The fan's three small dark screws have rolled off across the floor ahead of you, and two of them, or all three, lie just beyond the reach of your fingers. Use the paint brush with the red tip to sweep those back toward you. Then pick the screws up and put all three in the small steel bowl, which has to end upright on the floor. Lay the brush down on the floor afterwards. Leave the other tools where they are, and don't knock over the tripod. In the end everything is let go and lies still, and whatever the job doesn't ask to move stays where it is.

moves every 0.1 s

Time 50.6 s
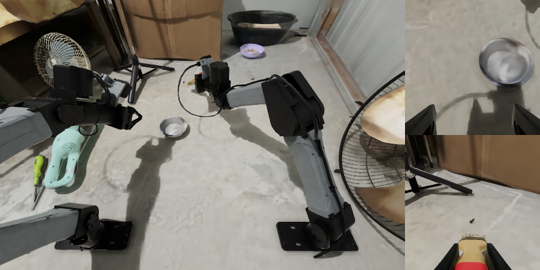C551 R493600420454515588588499547022 L440596351528567569593501462062

R499488503504502503490
R498488503504502503490
R498488503504502503490
R498488503504502503490
R498488503504502503490
R495489510505502504490
R491492517507502505490
R486499527508501505490
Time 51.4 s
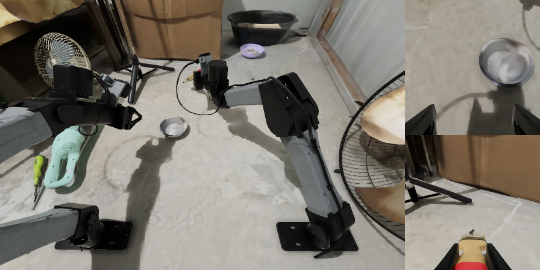C551 R490597424454508589589499546022 L440596351528567569593501462062

R483508533509501505490
R484511531508500505490
R486516530508500505490
R487518528509500505490
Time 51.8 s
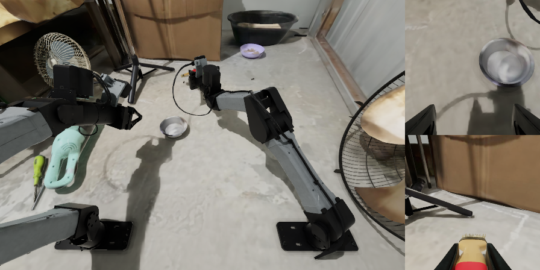C551 R484602435454497589589500546022 L440596351528567569593501462062

R491519523507500504490
R495526516503500502490
R498530510498500499490
R499528507495500497490
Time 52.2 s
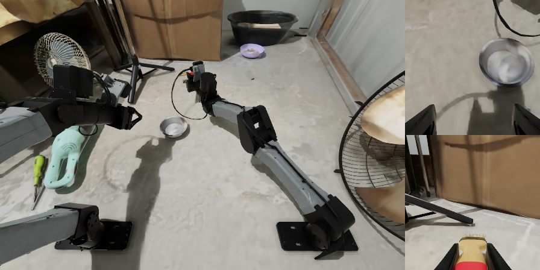C551 R482608440454489588589500546022 L440596351528567569593501462062

R501524504493500496490
R501520503493501496490
R502512499492502496490
R502508496491502495490
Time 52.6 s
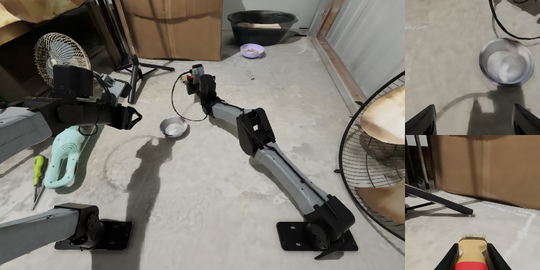C551 R482613440454494589589500546022 L440596351528567569593501462062

R504502493488503495490
R503488490488505494490
R502487485486507494490
R501488481485508494490
